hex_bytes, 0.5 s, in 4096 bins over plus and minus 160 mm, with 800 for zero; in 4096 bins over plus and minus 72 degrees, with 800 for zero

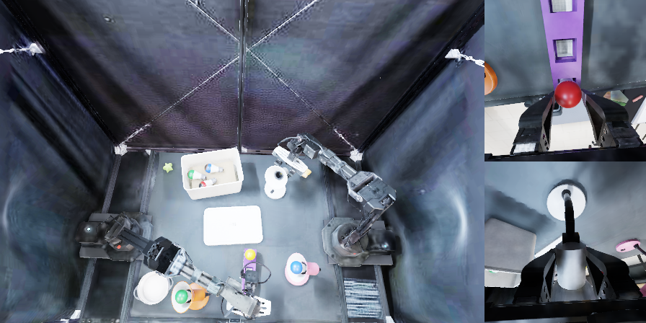R 192 1078 461, -26 92 -30, 75 0 -66, 36. L 48 1162 -40, 0 100 -1, 99 0 -10, 39. Camera 1230, 2 90 44, 100 -3 0

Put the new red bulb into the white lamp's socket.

800800800800800800FFF7FF8006F3800800800FFF
